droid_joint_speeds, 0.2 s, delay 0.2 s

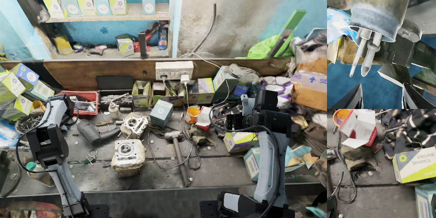R joints -13 77 98 -83 -7 -10, 276 -352 306, 49 1 -87, -1 -100 -1, 98. L joints 13 124 102 -92 -60 44, 310 534 158, -39 79 -46, -77 -56 -31, 41. Camera -98 -24 965, 57 -3 -82, -3 -100 1

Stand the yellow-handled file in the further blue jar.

[0.00, 0.00, 0.00, 0.00, 0.00, 0.00, 0.00, -0.08, 0.01, 0.04, 0.03, 0.34, -0.65, 0.57]
